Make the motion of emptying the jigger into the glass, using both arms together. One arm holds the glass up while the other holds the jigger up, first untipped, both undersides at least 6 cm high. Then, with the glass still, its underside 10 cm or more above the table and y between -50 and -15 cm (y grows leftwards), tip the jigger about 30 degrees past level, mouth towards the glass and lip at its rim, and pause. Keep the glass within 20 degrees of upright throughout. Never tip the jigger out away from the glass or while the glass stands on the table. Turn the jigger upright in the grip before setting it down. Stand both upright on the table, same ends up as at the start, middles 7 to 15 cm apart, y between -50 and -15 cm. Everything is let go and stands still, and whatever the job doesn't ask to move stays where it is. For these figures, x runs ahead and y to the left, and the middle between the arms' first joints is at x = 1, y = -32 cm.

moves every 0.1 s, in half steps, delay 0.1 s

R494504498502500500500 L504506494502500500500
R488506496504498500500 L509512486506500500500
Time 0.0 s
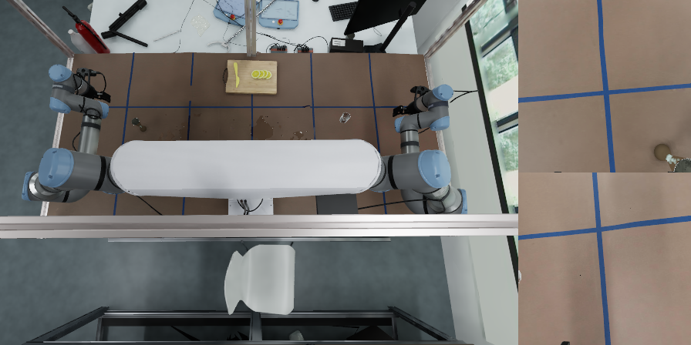C577 R699847412491599508599510489088 L287838424502599511600499492088

R472516493510498500500 L521528467514502497500
R456522492514496499500 L534542451522502497500
R435534486522494499500 L546558432530504497500
R419542483528492497500 L557568418536504497500
R405548479534490497500 L563576410540504495500
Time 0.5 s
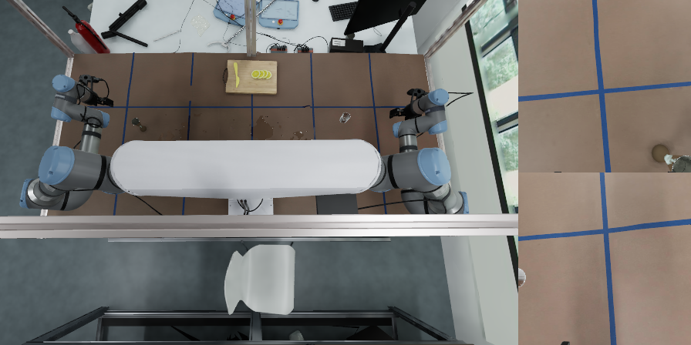C577 R693850410492599515599510492088 L291844418503598520600499491088

R395554478538490497500 L569580405544504494500
R383558478542490498500 L572582401548504494500
R375562477546488498500 L574584399550504492500
R367566479550488500500 L576584401552504492500
R363568479552486500500 L575584403554504490500
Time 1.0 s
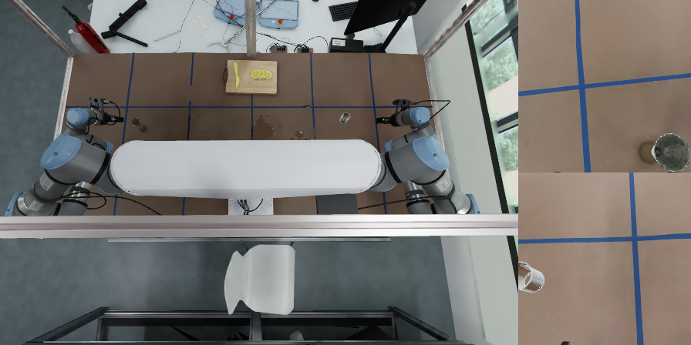C577 R677860407493594534600507499088 L301858404505590543599500489088

R367566483552486500500 L569578413552504490500
R371564485552486500500 L565570424550504490500
R380562490550486500500 L558562434546504490500
R386560494550486500500 L554556444544504490500
R394560500550486500500 L548554454542504490500
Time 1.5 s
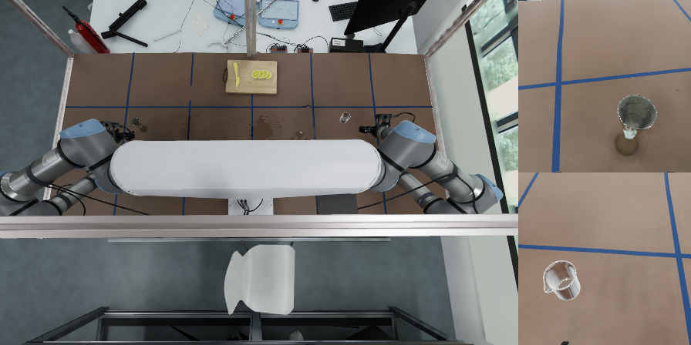C577 R658871406491581557599505509088 L311870392509576564599500486088

R400560506550488500500 L547554460542504492500
R414556515546488500500 L543552474542504492500
R423554525544488500500 L541550484542504492500
R443544526534490501500 L536542501536504495500
R459536528526494499500 L532536513530504495500
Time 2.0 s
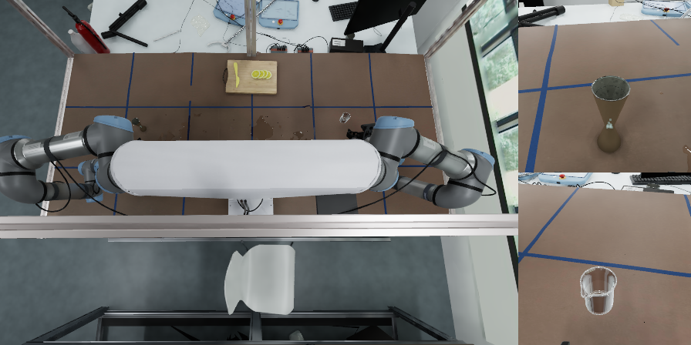C577 R645879408487565575599501516088 L317878388512561579599500484088

R475524519516496499500 L522524513520502495500
R484514513508498500500 L514514511512502498500
R490508508 L510508506506502498500
R494504504 L506504504
R496502502 L504502502
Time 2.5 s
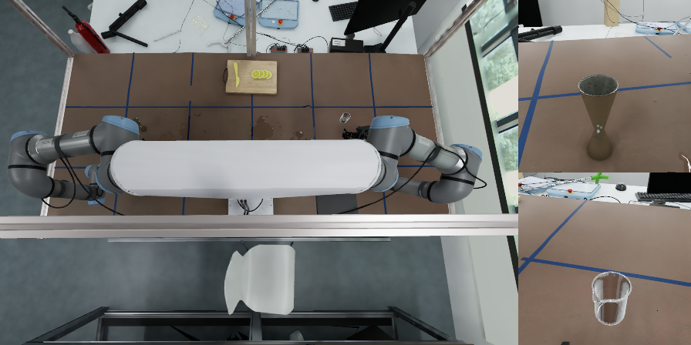C577 R642882410486561578598500518088 L319881389514554583599500483088

hold
hold
hold
hold
hold
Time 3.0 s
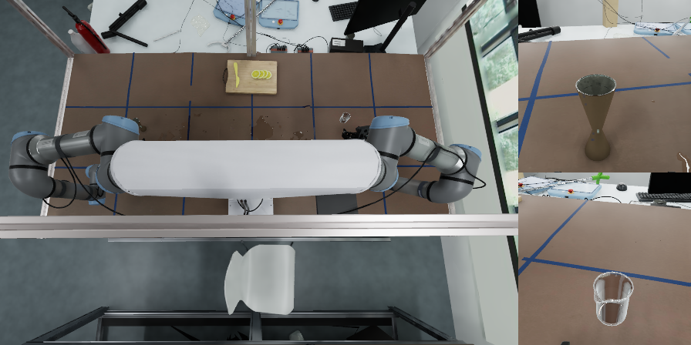C577 R641882411486560578598500518088 L320881390515553583598500483088

hold
R496506510 L496504510
R493512518 L495508518
R484526543 L492520546
R476538565 L489530570
R473548585 L491536594
R472556599 L494538610
R476554599 L500534608
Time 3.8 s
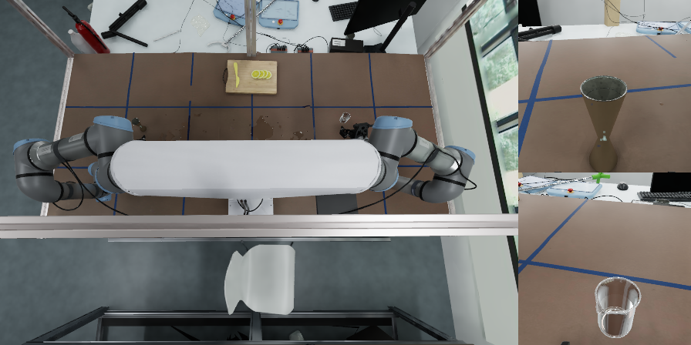C577 R638887419486560578598500518088 L319885399515554583599500483088

R477550593 L504530602
R483538575500500500490 L505522580502500500473
R488528556500500500490 L504516562502500500473
R493518536500500500490 L503510540500500500473
R497510522 L501506524
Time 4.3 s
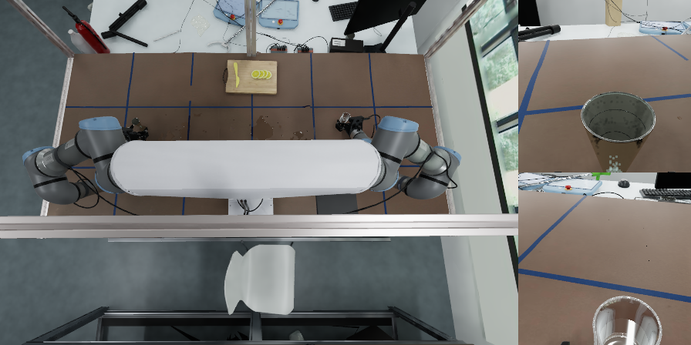C577 R636893431486560578598500518083 L319889411515553583599500483074

R498506512500500500495 L500504512500500500487
R498504506 L500502506
hold
hold
hold
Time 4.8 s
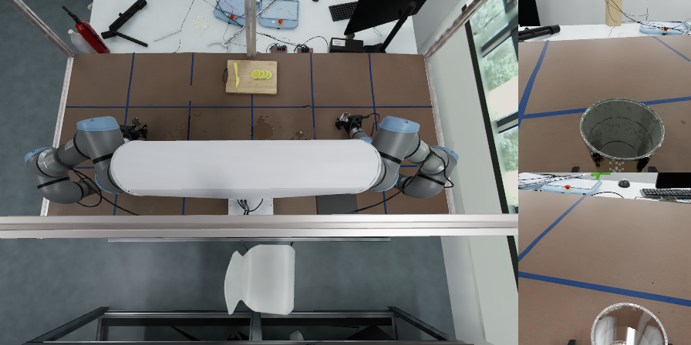C577 R635894432486560578598500518078 L319889413515553583599500483061

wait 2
R500500500500500500460 L500500500500500500460
R500500500500500500460 L500500500500500500460
R500500500500500500460 L500500500500500500460
hold
R500500500500500500460 L500500500500500500460
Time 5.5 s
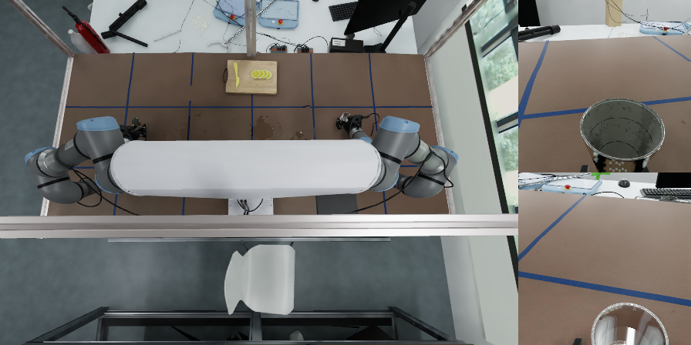C577 R635894432486560578598500518053 L319889413515553583599500483032

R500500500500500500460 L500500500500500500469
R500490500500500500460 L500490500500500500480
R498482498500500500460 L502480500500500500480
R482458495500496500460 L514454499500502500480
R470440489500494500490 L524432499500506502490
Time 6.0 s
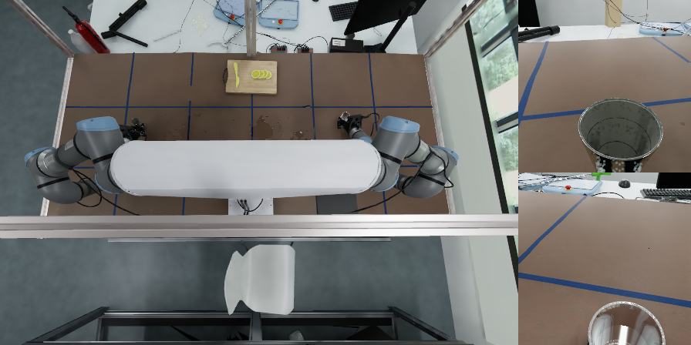C577 R635893432486560578598500518046 L320889413515553584599500483020

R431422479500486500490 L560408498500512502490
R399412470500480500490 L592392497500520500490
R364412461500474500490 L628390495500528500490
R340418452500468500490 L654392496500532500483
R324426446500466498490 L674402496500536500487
